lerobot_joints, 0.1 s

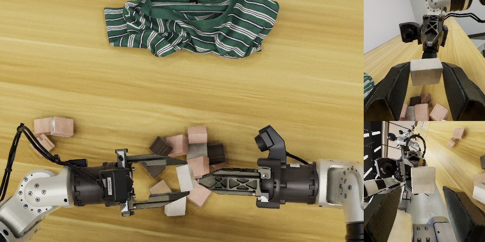R joints -23 -28 11 16 43 75 69, 226 -34 162, -7 98 -16, 31 -13 -94, 47. L joints -5 39 -40 10 -24 -37 -41, 221 4 166, 24 -97 -1, -94 -23 -24, 35. Camera 93 -19 774, 32 5 -95, 16 -99 0
{"right_j1.pos": -23.1, "right_j2.pos": -27.7, "right_j3.pos": 11.2, "right_j4.pos": 15.7, "right_j5.pos": 42.5, "right_j6.pos": 74.8, "right_j7.pos": 69.5, "right_grip.pos": 59, "left_j1.pos": -4.5, "left_j2.pos": 38.6, "left_j3.pos": -40.1, "left_j4.pos": 10.0, "left_j5.pos": -24.4, "left_j6.pos": -37.2, "left_j7.pos": -41.4, "left_grip.pos": 44}

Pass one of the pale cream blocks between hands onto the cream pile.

{"right_j1.pos": -22.4, "right_j2.pos": -23.4, "right_j3.pos": 9.6, "right_j4.pos": 12.8, "right_j5.pos": 42.5, "right_j6.pos": 76.9, "right_j7.pos": 63.4, "right_grip.pos": 57, "left_j1.pos": -4.5, "left_j2.pos": 38.6, "left_j3.pos": -40.1, "left_j4.pos": 10.0, "left_j5.pos": -24.4, "left_j6.pos": -37.2, "left_j7.pos": -41.4, "left_grip.pos": 0}
